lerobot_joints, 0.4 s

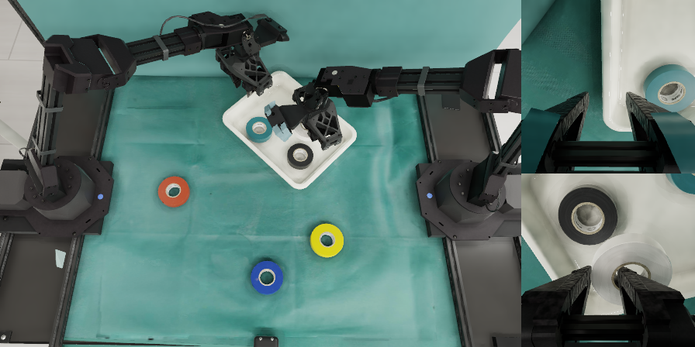R joints -23 13 16 -1 61 -47, 149 -116 81, 1 -1 -100, 90 43 1, 26. L joints 34 33 -17 0 74 -12, 276 54 84, 0 -1 -100, -70 -71 1, 37. Camera -294 13 888, 38 0 -92, 1 -100 1
{"right_j1.pos": -22.8, "right_j2.pos": 12.8, "right_j3.pos": 15.7, "right_j4.pos": -0.6, "right_j5.pos": 61.3, "right_j6.pos": -47.5, "right_grip.pos": 42, "left_j1.pos": 34.1, "left_j2.pos": 32.8, "left_j3.pos": -17.2, "left_j4.pos": -0.5, "left_j5.pos": 73.9, "left_j6.pos": -11.9, "left_grip.pos": 60}

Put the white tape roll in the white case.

{"right_j1.pos": -27.4, "right_j2.pos": 17.9, "right_j3.pos": 18.3, "right_j4.pos": -0.4, "right_j5.pos": 54.6, "right_j6.pos": -53.1, "right_grip.pos": 0, "left_j1.pos": 34.1, "left_j2.pos": 32.8, "left_j3.pos": -17.2, "left_j4.pos": -0.5, "left_j5.pos": 73.9, "left_j6.pos": -11.9, "left_grip.pos": 63}
